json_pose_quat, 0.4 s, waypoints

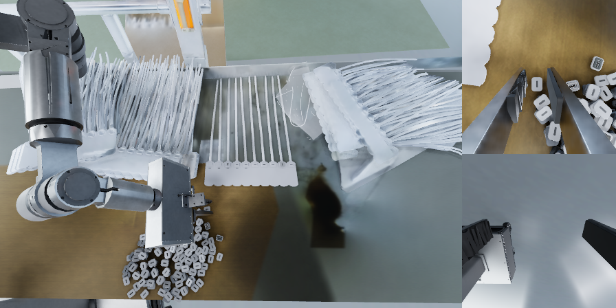R 416 -525 110, 1 0 -100, 0 -100 0, 96. L 522 109 25, 49 -10 -87, -20 -98 0, 21. Camera 555 -1 556, 13 40 -91, 94 -33 -1
{"right": {"position": [0.416, -0.525, 0.110], "rotation": [0.002, -1.000, -0.001, -0.006], "gripper": 0.096}, "left": {"position": [0.522, 0.109, 0.025], "rotation": [0.028, 0.961, -0.099, 0.256], "gripper": 0.021}}

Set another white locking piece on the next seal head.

{"left": {"position": [0.522, 0.110, 0.015]}}
